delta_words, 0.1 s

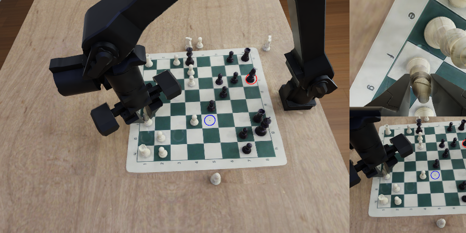R -102 442 241, 4 100 0, 86 -3 51, 12. Camera 475, -6 88 48, 100 7 0

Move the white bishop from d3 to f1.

R right 0 close 6
